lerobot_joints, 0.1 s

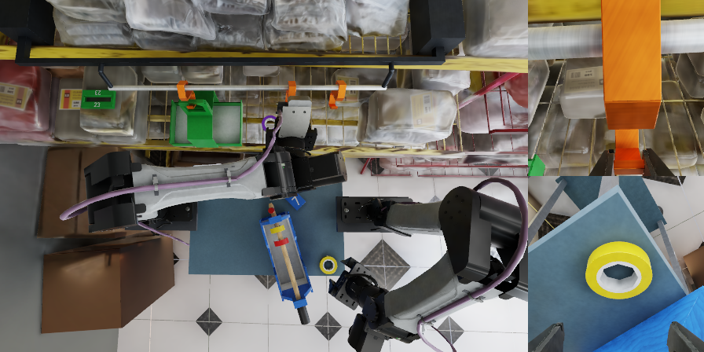R joints 159 88 39 -45 14 -76, -172 -201 16, 15 21 -97, -83 56 -1, 54. L joints -80 104 79 -39 -68 -62, 221 -49 216, 94 0 -34, -1 -100 -2, 14. Camera 0 -4 775, 13 2 -99, 1 -100 -2
{"right_j1.pos": 159.3, "right_j2.pos": 87.7, "right_j3.pos": 38.5, "right_j4.pos": -44.6, "right_j5.pos": 14.3, "right_j6.pos": -76.3, "right_grip.pos": 61, "left_j1.pos": -80.1, "left_j2.pos": 104.1, "left_j3.pos": 78.8, "left_j4.pos": -39.0, "left_j5.pos": -67.9, "left_j6.pos": -61.6, "left_grip.pos": 15}

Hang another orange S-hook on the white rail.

{"right_j1.pos": 159.3, "right_j2.pos": 87.7, "right_j3.pos": 38.5, "right_j4.pos": -44.6, "right_j5.pos": 14.3, "right_j6.pos": -76.3, "right_grip.pos": 63, "left_j1.pos": -80.1, "left_j2.pos": 104.1, "left_j3.pos": 78.8, "left_j4.pos": -39.0, "left_j5.pos": -67.9, "left_j6.pos": -61.5, "left_grip.pos": 38}
